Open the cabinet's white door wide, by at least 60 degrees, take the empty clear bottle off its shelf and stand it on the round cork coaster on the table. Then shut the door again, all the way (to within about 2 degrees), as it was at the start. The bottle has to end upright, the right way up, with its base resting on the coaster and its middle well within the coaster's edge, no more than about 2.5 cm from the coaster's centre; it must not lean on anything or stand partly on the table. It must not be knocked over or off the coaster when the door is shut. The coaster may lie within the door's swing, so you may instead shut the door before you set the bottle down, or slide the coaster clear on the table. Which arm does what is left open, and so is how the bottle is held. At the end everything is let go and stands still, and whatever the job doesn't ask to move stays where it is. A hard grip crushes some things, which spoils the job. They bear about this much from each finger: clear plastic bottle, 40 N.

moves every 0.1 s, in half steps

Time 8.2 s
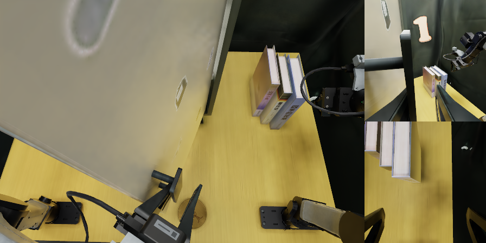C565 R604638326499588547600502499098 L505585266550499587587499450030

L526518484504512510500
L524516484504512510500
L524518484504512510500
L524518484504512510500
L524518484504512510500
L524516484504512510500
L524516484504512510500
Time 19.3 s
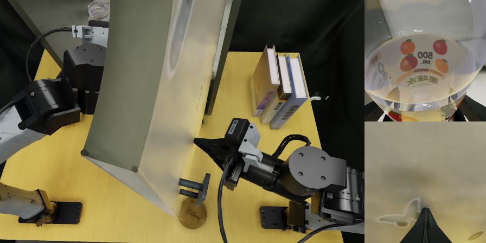C565 R508606288412514545546500589000 L459611348503530595600505495059

R499498504500504502500 L463480366505498493500
R495494509502506502500 L465474370508506489500
R480492515501510504500 L460496403507516491500
R467488521501516506500 L459520434505522493500
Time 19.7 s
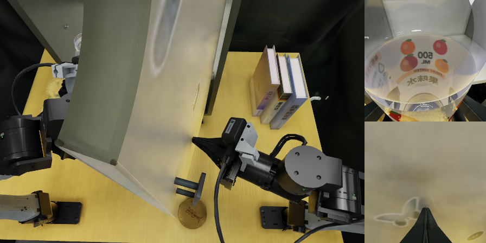C565 R507606289413515547547500588000 L457610327512527596599502487059

R444486533501520506500 L443548460504528497500
R429486539501524506500 L439560473501536496500
R417488550501526506500 L431572476501542496500
R412490556501528506500 L430576477501546496500
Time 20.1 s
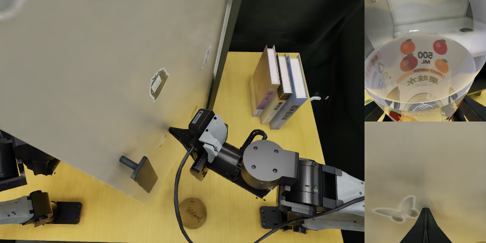C565 R494607295418515555555498583000 L442625323522529593597503476059

R413492566499530506500 L437578473503550495500
R418494572499530506500 L445576470503550495500
R426494581497530507500 L452562477505542495500
R435494589497530507500 L456550481507534495500
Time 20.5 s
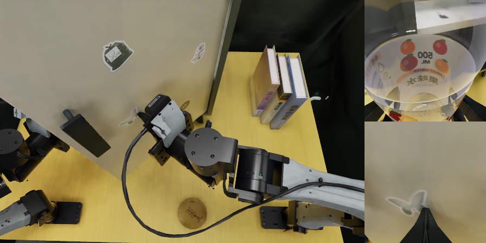C565 R478608305425516564564496576000 L425642321532532589594501466059

R445492602497532507500 L466528489509524494500
R452496607499532504500 L475514494510516496500
R464498609498530502500 L497496494510516496500
R473504610496530501500 L509486494512514496500
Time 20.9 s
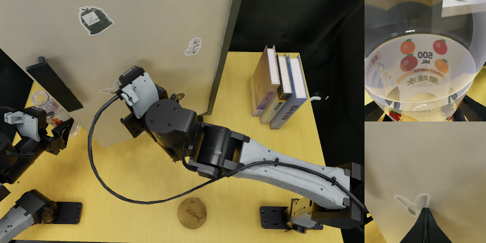C565 R468607320433515573574497568000 L418647321533532589594500465059

R483506600496526501500 L511478494512512496500
R490506591496526503500 L506476497512506496500
R497510573496520501500 L509478494512502496500
R499508561496516501500 L513482492514500496500
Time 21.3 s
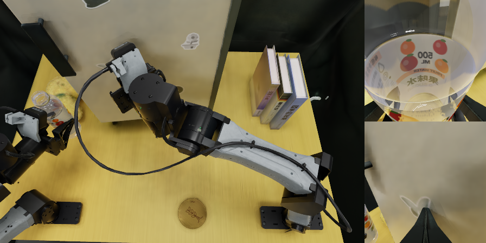C565 R465606333440513579580498560000 L419648320534531589593501464059

R502510550496512499500 L539488478515506492500
R503512544496510499500 L556492467515510490500
R504514540496508499500 L584494452514518484500
R504518538496508499500 L595494449513520480500
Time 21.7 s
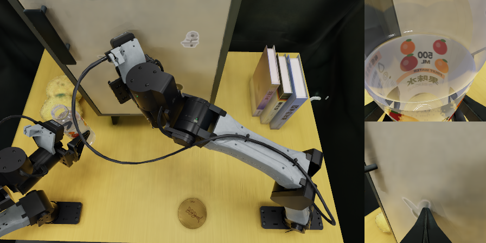C565 R464604338442513581581498559000 L433651312547529583587502450059

R507514531496510501500 L612500440513524478500
R511514531496512503500 L622504436508528476500
R514512512498512502500 L631510431505530479500
R515510492499512504500 L632508427504532477500
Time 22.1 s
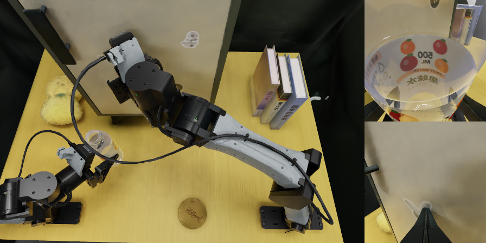C565 R464605338442513580581498559000 L454657299565527571573501432059

R522510460499506504500 L636508422502534475500
R532502430497498505500 L635510420502536475500
R560478408499488506500 L635510418501538478500
R579450395500482512500 L637510416501540478500
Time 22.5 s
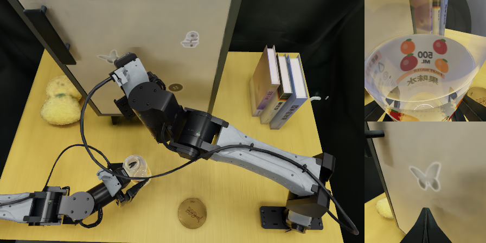C565 R468612329442519579580494560000 L475669286577529557559503419059

R598442402501482516500 L638510410499542480500
R599448411501480516500 L641504407499546480500
R576466431500484512500 L644494411499542478500
R552482445499486508500 L641490417499538478500
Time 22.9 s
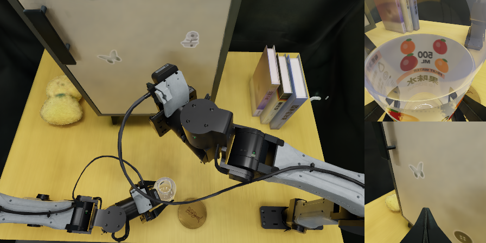C565 R485604318436515575576498565000 L494681273585533542544503410059

R521494464499490504500 L622496428499528480500
R504506475498492502500 L606504439499522482500
R499506482498494502500 L581508451499516484500
R499506484498494502500 L566510457500512488500
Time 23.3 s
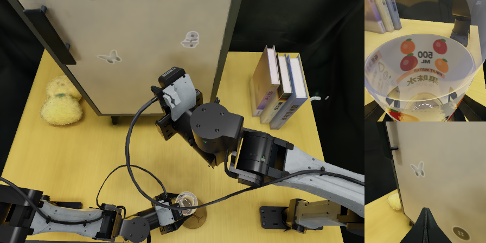C565 R486604316435515574575498566000 L507690266588532535536503407059

R499502484498494502500 L548496468500510488500
R501498484499494504500 L539484476500508488500
R502494486499496504500 L528474485500506488500
R505492491 L524472488500506488500
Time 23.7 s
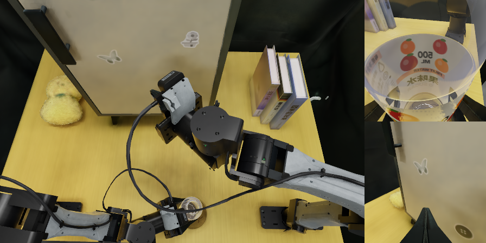C565 R486605314433515573573498568000 L510692263589532534535503406059

R503492495 L523474490500506490500
R502496500 L521476491500506490500
L521478491501506492500
R498504500 L521478491501506492500
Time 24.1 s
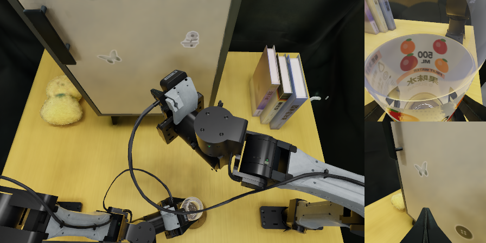C565 R487604314433514573573500568000 L511691263589530534535502406059

R498504500 L517482491501506492500
R498504502 L511488492501504496500
R498504500 L505496495
R498504500 L504498497
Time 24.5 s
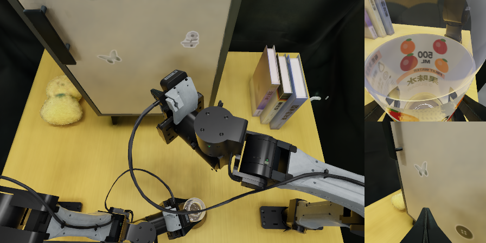C565 R487604314433514573573500568000 L513689262590528532533502406059

R498504500
R498504502
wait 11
L498504500498500498500
L498506498497500496500
L496520501498500498500
